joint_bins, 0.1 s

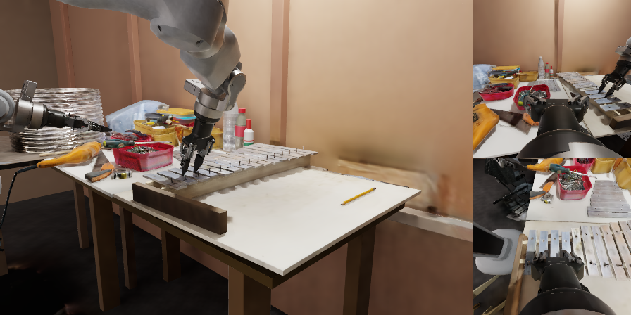R joints 2 56 -58 75 22 -25 -58, 517 -64 70, -2 44 -90, 100 6 0, 38. L joints 109 -74 -34 -128 -15 14 -2, 423 225 169, 95 -13 -27, -13 -99 -1, 102. Camera -57 -851 334, 67 70 -23, 72 -69 0

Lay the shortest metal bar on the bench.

128 128 128 129 128 128 128 96 128 128 128 128 128 128 128 255
